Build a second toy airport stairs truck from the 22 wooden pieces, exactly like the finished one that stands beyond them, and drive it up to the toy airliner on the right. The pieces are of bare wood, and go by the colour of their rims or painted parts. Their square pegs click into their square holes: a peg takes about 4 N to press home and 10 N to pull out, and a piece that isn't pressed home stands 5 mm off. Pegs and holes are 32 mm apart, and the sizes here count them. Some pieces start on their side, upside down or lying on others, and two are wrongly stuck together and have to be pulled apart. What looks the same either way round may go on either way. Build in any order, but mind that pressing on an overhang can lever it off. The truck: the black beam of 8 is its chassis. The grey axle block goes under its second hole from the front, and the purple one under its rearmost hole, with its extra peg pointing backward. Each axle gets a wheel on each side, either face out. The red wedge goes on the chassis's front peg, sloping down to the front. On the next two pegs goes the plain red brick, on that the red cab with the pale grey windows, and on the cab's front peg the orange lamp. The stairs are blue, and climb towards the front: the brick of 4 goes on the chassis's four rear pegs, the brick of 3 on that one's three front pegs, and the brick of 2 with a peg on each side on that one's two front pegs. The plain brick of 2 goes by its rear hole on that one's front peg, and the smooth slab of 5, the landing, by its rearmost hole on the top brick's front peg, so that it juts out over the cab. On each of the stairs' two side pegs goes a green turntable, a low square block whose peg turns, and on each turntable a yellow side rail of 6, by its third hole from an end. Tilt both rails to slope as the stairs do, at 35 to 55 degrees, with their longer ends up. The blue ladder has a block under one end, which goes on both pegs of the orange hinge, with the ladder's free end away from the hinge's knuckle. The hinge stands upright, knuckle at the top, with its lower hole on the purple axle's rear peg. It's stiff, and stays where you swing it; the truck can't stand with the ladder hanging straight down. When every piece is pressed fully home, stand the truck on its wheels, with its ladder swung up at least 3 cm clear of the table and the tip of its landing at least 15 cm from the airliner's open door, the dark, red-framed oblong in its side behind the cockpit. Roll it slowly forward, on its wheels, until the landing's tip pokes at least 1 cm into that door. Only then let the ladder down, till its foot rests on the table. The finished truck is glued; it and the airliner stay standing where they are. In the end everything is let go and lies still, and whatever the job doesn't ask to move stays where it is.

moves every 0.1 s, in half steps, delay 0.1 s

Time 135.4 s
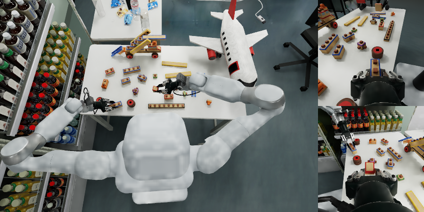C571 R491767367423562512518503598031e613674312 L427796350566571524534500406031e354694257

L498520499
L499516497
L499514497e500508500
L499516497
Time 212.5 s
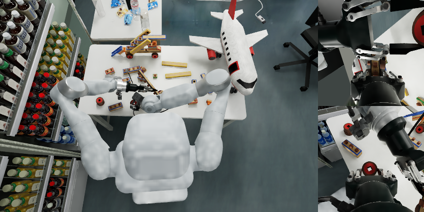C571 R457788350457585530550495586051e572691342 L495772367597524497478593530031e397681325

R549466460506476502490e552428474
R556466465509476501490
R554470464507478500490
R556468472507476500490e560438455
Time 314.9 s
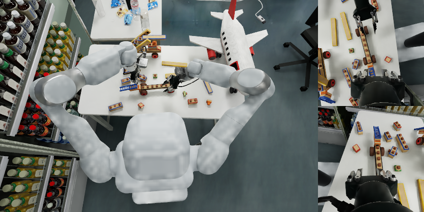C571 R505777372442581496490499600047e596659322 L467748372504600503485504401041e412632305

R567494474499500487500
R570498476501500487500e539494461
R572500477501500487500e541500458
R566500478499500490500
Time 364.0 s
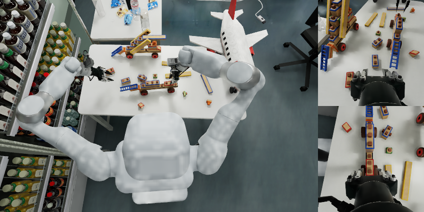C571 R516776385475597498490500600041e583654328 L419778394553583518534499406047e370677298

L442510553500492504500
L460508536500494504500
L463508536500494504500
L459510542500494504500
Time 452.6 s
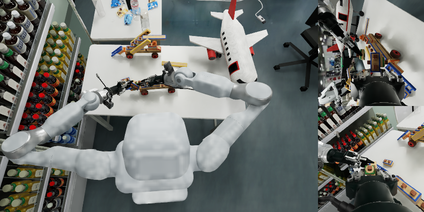C571 R466750370416553512542550576030e607686321 L457761376562552559464586462031e355692264

hold
hold
R492504512
R488508523497500501490
R489508531
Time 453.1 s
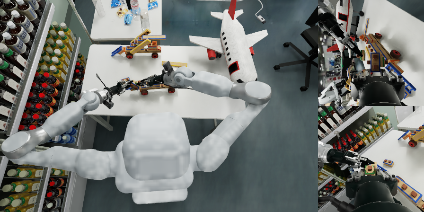C571 R465750371416552511541550576030e606686322 L457761376562552559464586462031e355692264

R495506523
R494504517
R493506515e484484511
R497504512e486482510
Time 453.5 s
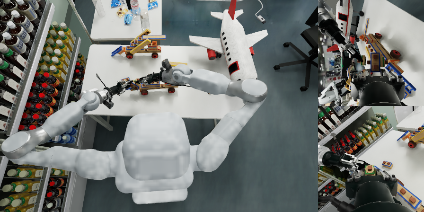C571 R462752375415552511541552575030e603686325 L457761376562552559464586462031e355692264

R502504508
R501504506
R499506502
R499506502
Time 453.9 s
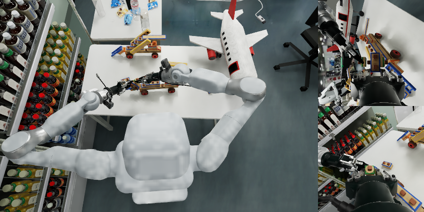C571 R462752375416552511542551575030e601684326 L457761376562552559464586462031e355692264

R500510500e493490503
R500510500e492488505
R499510497
R498510496
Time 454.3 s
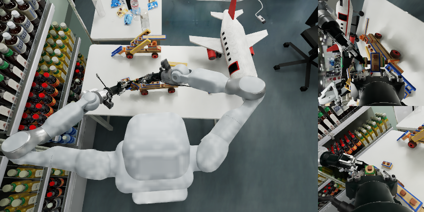C571 R462753375416552512542551575030e600683326 L457761376562552559464585462031e355692264

R498508496
R499506497
hold
hold
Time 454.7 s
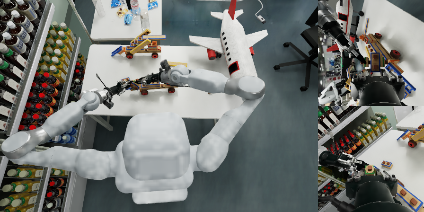C571 R462754375416552511542551575030e600683327 L457761376562552559464585462031e355692264

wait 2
R499508494498498499490 L502496501
R495512492499496497490 L501494503
R497516491 L502490504503500499490
R496518488 L504486505
R499516487 L504486505
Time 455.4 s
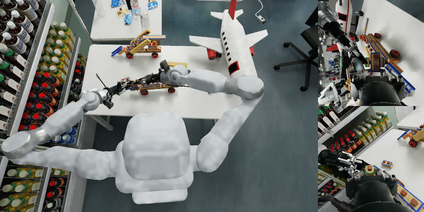C571 R461756374416553511541551576030e599683327 L457761376562552559464585462031e355692264

R499510490 L504488505
R501510491 L504488505
R501510491 L504488505
R502506494 L503492502
R504500498 L502496501
R504496500 L500500500
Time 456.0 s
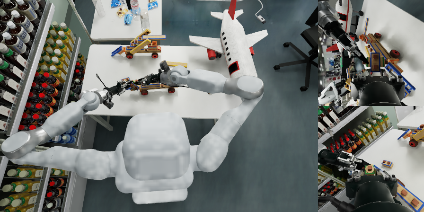C571 R461756374416553511541551576031e599683327 L457761375562552559464586463031e355692264

R505492503 L498504499
R504490505 L497508498497500501490
R504492505 L495508497
R503492507 L494508498
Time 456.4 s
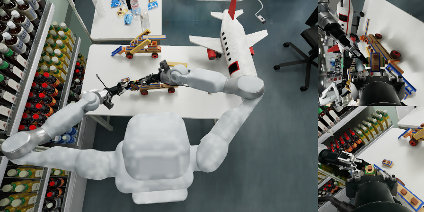C571 R461755374416554509541551576031e599683327 L457761375563551559465586463031e355693264

R502492508 L493508500
R502492508 L493508500
R502492508 L493508500
R501494506 L493508500
R501494506 L493508500
R501494506 L493508500
R501494506 L494508498
R501496506 L496508500
R501496506 L494508498
R501496506 L494508498
R501496506 L494508498
R502498504 L494510498
R502498504 L494510498
R501498503 L494510498
R501498503 L494510498
R501498503 L494510498
R501498503 L494510498
R501498503 L494510498
R501500503 L497504501
R500502500 L500500500500500500490
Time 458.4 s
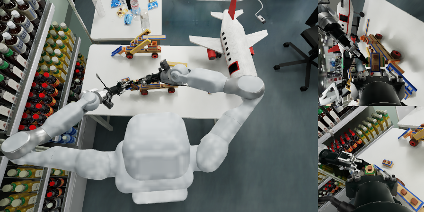C571 R462755374416554509541551576031e599682327 L457760375563551559465586463031e355692264

R501502498500500500514
R501502498500500500512
R499504497498500499510 L499504497
R497508493 L507496497
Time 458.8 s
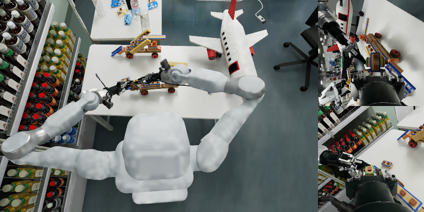C571 R462754375416553510541551575041e600682327 L456761376562552559464586463031e355692264

R498510492 L508496498
R498508492 L506496499
R500508493 L503496499
R510498492
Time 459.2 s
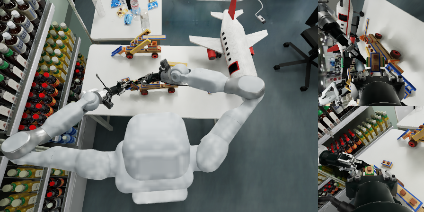C571 R462754375416553510541551575041e600682326 L457761375563551559464586463031e355692264

R520490494
R541472495
R555464495
R556476512506496490506 L529502488501514498490
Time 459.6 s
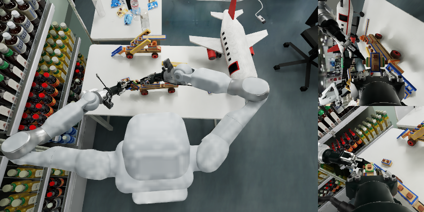C571 R469750373416554509541551575041e603680323 L457760375563551559464586463031e355692265

R550494530512490481506 L557508475502528497490
R533496533511492486505 L547512478504524498490
R531508541510494485500e477456509 L545516479502520497490
R534522548511490479500e462448518 L556516472502524497490
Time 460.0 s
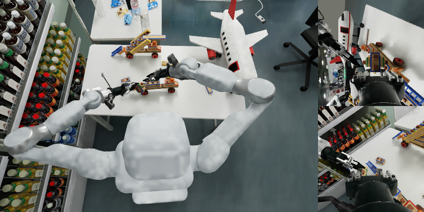C571 R477751378422562507541542581047e604675322 L468761371574548548461588472031e357692271

R535520553511492479500 L557516470502524497490
R540520549510492480500 L555514474503524495490
R545524545511488479500 L559516471505526496490
R544522543510490480500e461456513 L555516474505524496490e513520542
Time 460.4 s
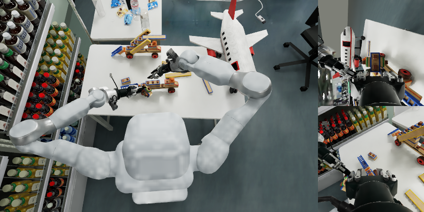C571 R483755386431572507540530587047e598669324 L479762365582544537460590481031e359693278

R546520539509490479500e457450511 L556514472504524493490e516526541
R554524537511488476500 L561512472505526492490
R550520537509490479500 L557512475504524493490
R550522532507488481500 L528510490501512498490
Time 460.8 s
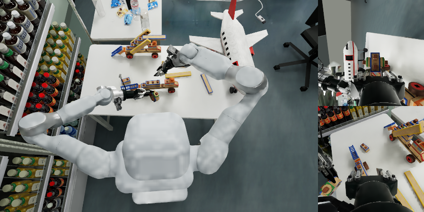C571 R494761393443582506535517592047e590661327 L492764358590538521463593494031e362696287

R558526535508484477500e457468511 L504506500
R550520530507488481500e459468509 L498504503
R552518531509488479500
R560524529507484478500
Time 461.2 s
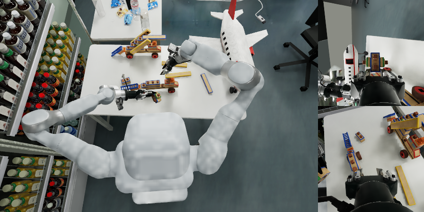C571 R503765398454589505527509596047e584657329 L493765358590538520462592494031e363697290

R548520526505486482500
R551522528505488482500
R558526525505484477500
R550522522503486481500
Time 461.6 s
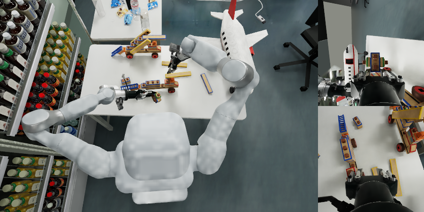C571 R514770403467594504517502599047e579656331 L493765358590538520462592494031e363697290

R549524524502486482500
R558530528502482478500
R550526522502486482500
R545526522502486482500
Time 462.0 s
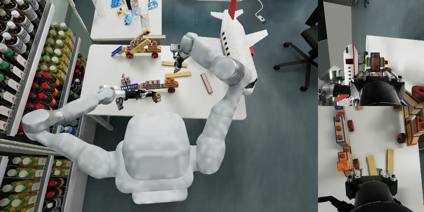C571 R524776407481598502505499600047e572658334 L493765358590538520462592494031e363697290

R551528521500484481500
R545528519499486483500
R526516515501494491500
R513520509500496493500e500520507
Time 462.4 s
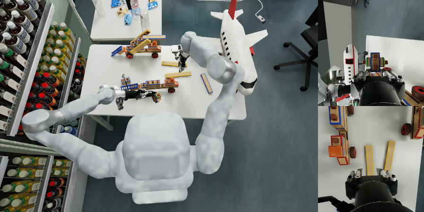C571 R534781411493600501495499600047e567661337 L493765358590538520462592494031e363697290

R511524505500494493500e501524510
R505526503499496497500
R507518504499496497500
R506516506500496496500
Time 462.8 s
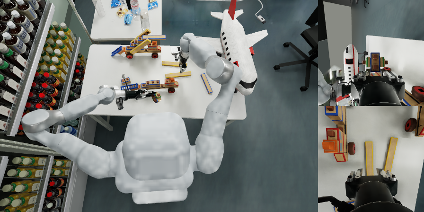C571 R535785412496600500492499600047e567664339 L493765358590538520462592494031e363697290

R505514503
R506514502499496497500
R508514503
R505514503500498496500e504518505
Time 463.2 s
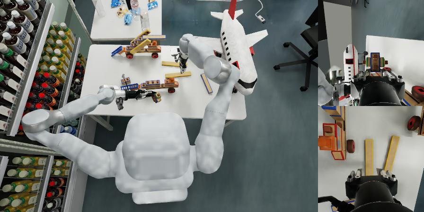C571 R537788412499600500489500599047e566666340 L493765358590538520462592494031e363697290

R503508502
R496502500
hold
hold
